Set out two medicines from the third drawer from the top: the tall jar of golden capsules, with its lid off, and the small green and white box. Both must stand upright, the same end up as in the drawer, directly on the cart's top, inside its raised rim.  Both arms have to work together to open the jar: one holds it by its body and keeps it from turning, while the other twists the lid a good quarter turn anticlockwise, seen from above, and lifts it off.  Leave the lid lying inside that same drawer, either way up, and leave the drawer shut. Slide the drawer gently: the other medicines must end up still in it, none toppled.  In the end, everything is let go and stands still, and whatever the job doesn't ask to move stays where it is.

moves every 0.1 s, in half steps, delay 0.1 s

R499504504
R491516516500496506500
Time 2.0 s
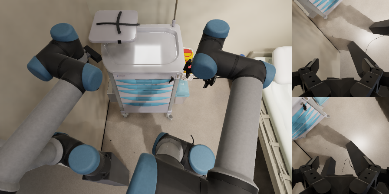C560 R556661363502600501576499435085 L431663364500600499574500433085

R482534534499492514500
R471554551497488523500
R462572562497486529500
R450590572497482535500
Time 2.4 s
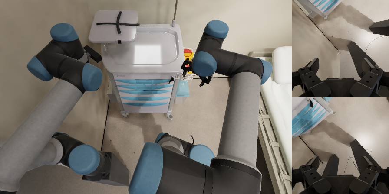C560 R553667370492600501579506439085 L431663364500600499574500433085

R440604580498480542500
R429618586500478549500
R419626584502480555500
R412634581503482557500
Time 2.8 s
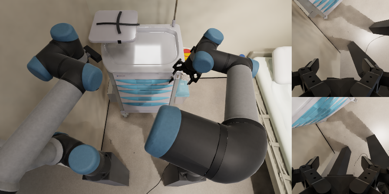C560 R542686386465594498581529450085 L431663364500600499574500433085

R406640574504484560500
R401644566508486561500
R398644556511490565500
R399640544513496565500
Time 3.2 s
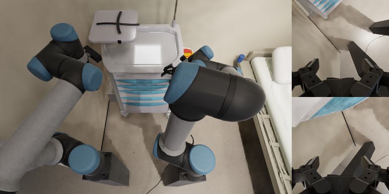C560 R525711400433574497569560459085 L431663364500600499574500433085

R401636532513502563500
R406632519516510562500
R413626508517516561500
R424620496516520556500
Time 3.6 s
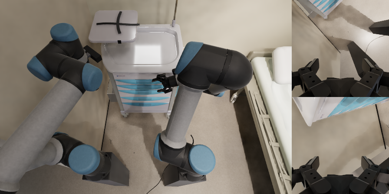C560 R508736407409541506537586466085 L431663364500600499574500433085

R433612484516526552500
R444606473514530546500
R454598464513534542500
R466588456512536535500
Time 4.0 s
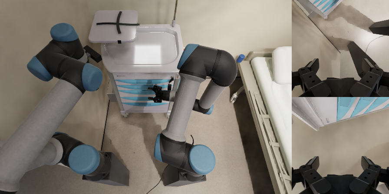C560 R497756405404509525502596473085 L431663364500600499574500433085

R477580450510538530500
R485572447507538525500
R492566445505538519500
R496556445504536517500
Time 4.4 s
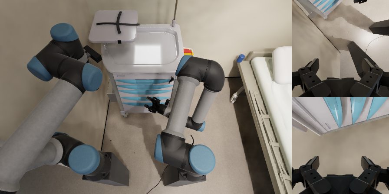C560 R493770397413489547478596483085 L431663364500600499574500433085

R502548447502532512500
R503538449501526509500
R504530457500522506500
R503522467499516504500
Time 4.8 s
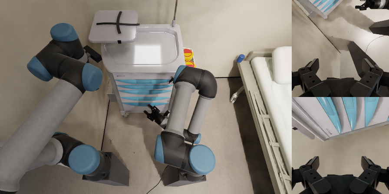C560 R494779389425482563469594490085 L431663364500600499574500433085

R500512478497510501500
R498504488
R497502492
R498502495
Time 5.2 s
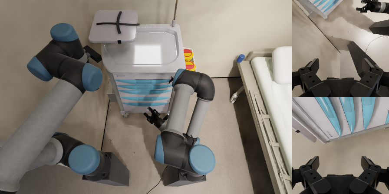C560 R494781386429481568467594492085 L431663364500600499574500433085

R498502495
R498500495
R498500495
R500500496
R500500496
R500500496
R497500497
R497500497
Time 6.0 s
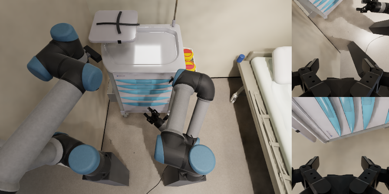C560 R494781385429481568467594492085 L431663364500600499574500433085

R499500497
hold
hold
hold
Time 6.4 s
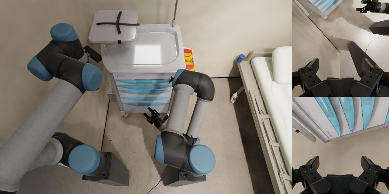C560 R494781385429481568467594492085 L431663364500600499574500433085

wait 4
R500504504502500501500
R503514514506504500500
R506528533513510499500
R509542549520516497500
R510552562527520496500
R508560572532524496500
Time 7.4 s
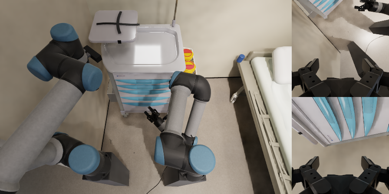C560 R496786392434475571468595503085 L431663364500600499574500433085

R506564578535528494500
R504566581536530497500
R502566582536534497500
R498564581535536499500
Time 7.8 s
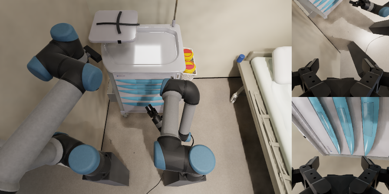C560 R497798406447461575473592529085 L431663364500600499574500433085

R494562575532540500500
R491560565532540502500
R488558558526540504500
R485554548524540505500
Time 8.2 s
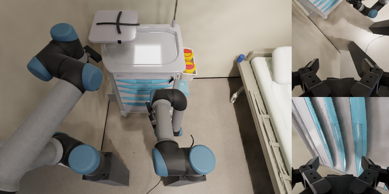C560 R497809420466445576483583553085 L431663364500600499574500433085

R483548538517538507500
R482544529514536508500
R483540521510532508500
R483536515508526507500
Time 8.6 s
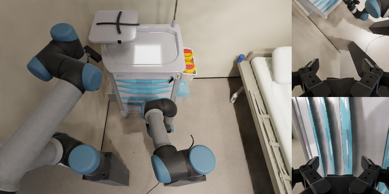C560 R494818427488435575494576564085 L431663364500600499574500433085

R486530509504522506500
R487522506503516503500
R491512501501510503500
R494506500
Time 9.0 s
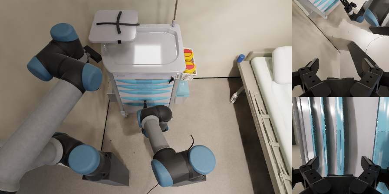C560 R493823429500433574501574567085 L431663364500600499574500433085

R496502499
R496500500
R496500499
R496500499
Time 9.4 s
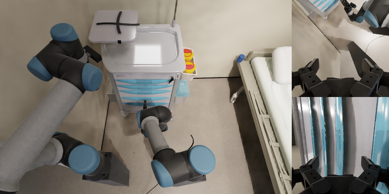C560 R492824429501433574501574567085 L431663364500600499574500433085

R496498499
R496498500
R496498500
R496498500
R496498500
R496498500
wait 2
R499496504500500500460
R500494506500500500460
R499490513500500500460
R500486517500500500460
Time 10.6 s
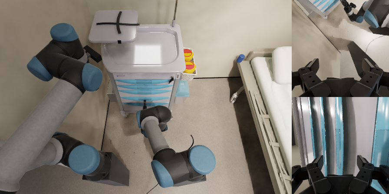C560 R492823430501433574501574567060 L431663364500600499574500433085

R501482524500500500470
R502478527502500501478
R502478527502500501489
R502478527
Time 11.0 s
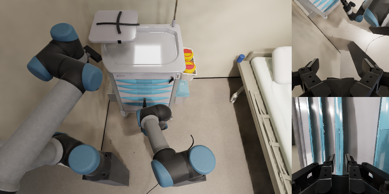C560 R492821433501433574501574567023 L431663364500600499574500433085

R502478527
R502478527
R504480523
R504482523
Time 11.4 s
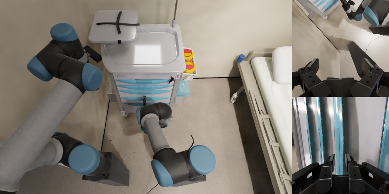C560 R492818437501433574501574567023 L431663364500600499574500433085

R503484520
R503484520
R503484519
R504484517
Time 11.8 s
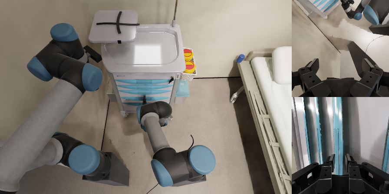C560 R492816439501433574501574567023 L431663364500600499574500433085

R503486514
R502488512
R503492510
R502494505
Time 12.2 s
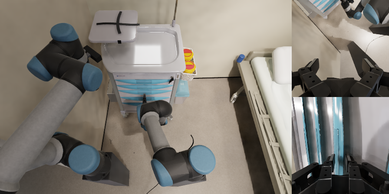C560 R492814441501433574501574567023 L431663364500600499574500433085

R502496505
R502494505
R502494505500500500478
R503494503500500500478
R503496503500500500479
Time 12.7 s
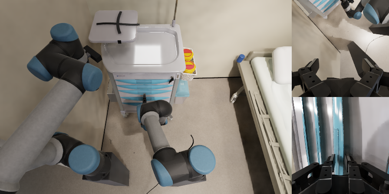C560 R492814441501433574501574567017 L431663364500600499574500433085

R501498507502500501488
R502498505500500500488
R502498505502500501488
R503498503
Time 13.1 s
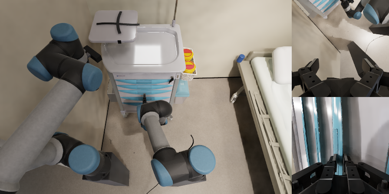C560 R492814441501433574501574567012 L431663364500600499574500433085

R503498503
R503498503
R503498503
R500500494
R500502483
R500502472
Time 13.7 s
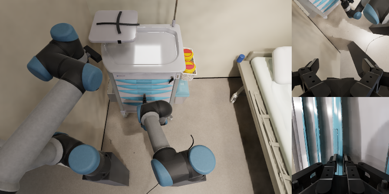C560 R492814441501433574501574567012 L431663364500600499574500433085

R500502468
R499502465
R498504467
R498504467
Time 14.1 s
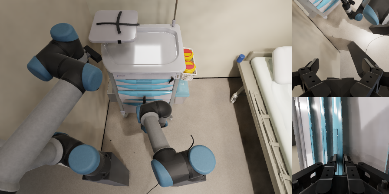C560 R491814435501432574501574568012 L431663364500600499574500433085

R500504474
R498504471
R498504471
R498504467
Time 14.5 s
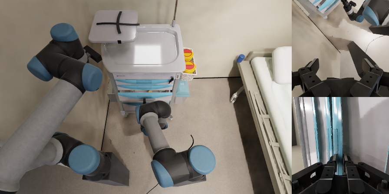C560 R491814430501432574501574568012 L431663364500600499574500433085

R498506467
R499506465
R499506465
R498506462
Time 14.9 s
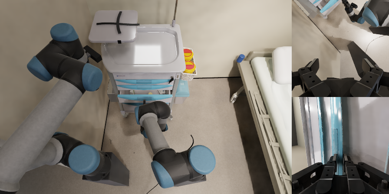C560 R491814425501432573501573568012 L431663364500600499574500433085

R499506470
R500506468
R498506467
R498506462
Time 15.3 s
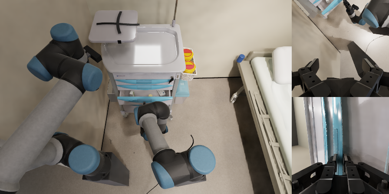C560 R491814419501432574501574568012 L431663364500600499574500433085

R498506462
R498506462
R498506461
R498506462
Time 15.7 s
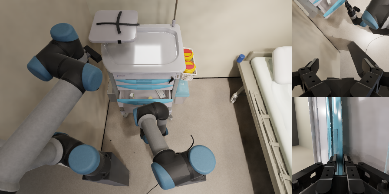C560 R491814414501432574501574568012 L431663364500600499574500433085

R498506467
R498506467
R499506465
R498506462
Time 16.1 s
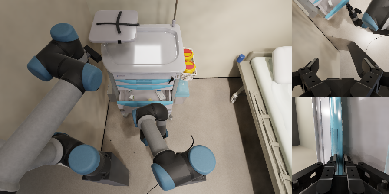C560 R491814408501432573501573568012 L431663364500600499574500433085

R498506462
R498506462
R498506461
R498506462
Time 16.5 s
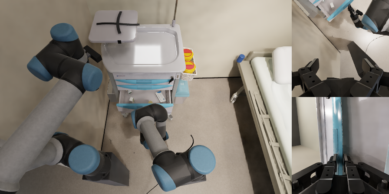C560 R491814402501432573501573568012 L431663364500600499574500433085

R498506467
R498506467
R499506465
R498506462
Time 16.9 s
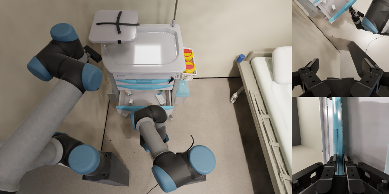C560 R491814397501432573501573568012 L431663364500600499574500433085

R498506462
R498506462
R498506461
R498506462
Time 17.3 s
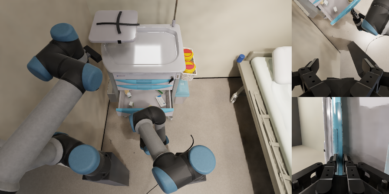C560 R491814391502432573501573568012 L431663364500600499574500433085

R498506467
R498506467
R499506465
R498506462
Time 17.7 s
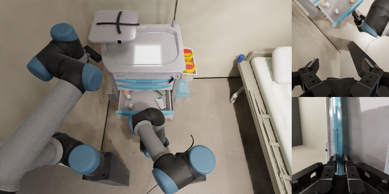C560 R491814386502432573501573568012 L431663364500600499574500433085

R498506462
R498506462
R498506462
R498506462
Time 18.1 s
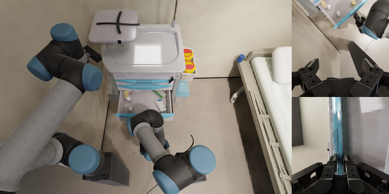C560 R491814380502432573501573568012 L431663364500600499574500433085

R498506467
R498506467
R498506467
R500506463
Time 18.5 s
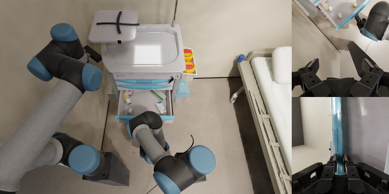C560 R491814374502432573501573568012 L431663364500600499574500433085

R498506462
R498506462
R498506462
R500506463
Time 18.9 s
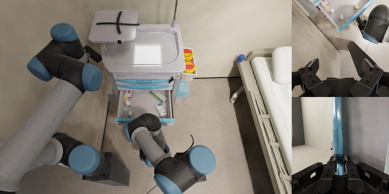C560 R491814368502432573500573568012 L431663364500600499574500433085

R500506468
R498506471
R500506474
R500506474
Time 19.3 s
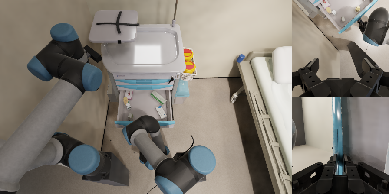C560 R491814363502432573500573568012 L431663364500600499574500433085

R499506476
R501506477
R500506478
R499506480
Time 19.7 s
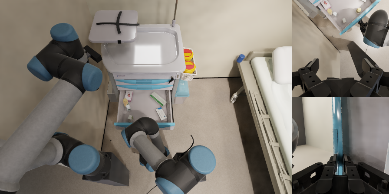C560 R490814359502432573500573568012 L431663364500600499574500433085

R500506483
R500506485
R500506485
R500506485
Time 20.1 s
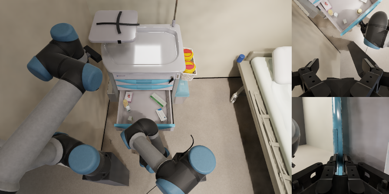C560 R490814357502432573500573568012 L431663364500600499574500433085

R501506487
R500506489
R499506491
R500506489
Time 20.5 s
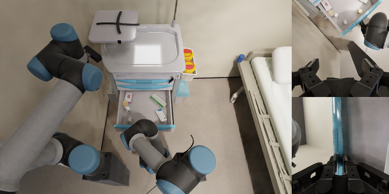C560 R490814356502432573500573568012 L431663364500600499574500433085

R500506489
R500506489
R499506491
R501506492
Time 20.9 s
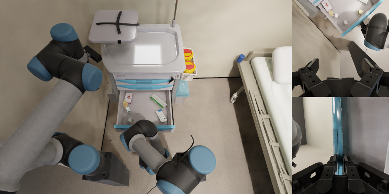C560 R490814354502432573500573568012 L431663364500600499574500433085

R501506492
R499506491
R500506489
R500506489
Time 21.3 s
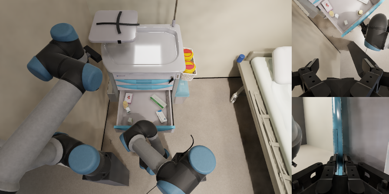C560 R490814353502432573500573568012 L431663364500600499574500433085

R501506492
R501506492
R500506494
R500506494
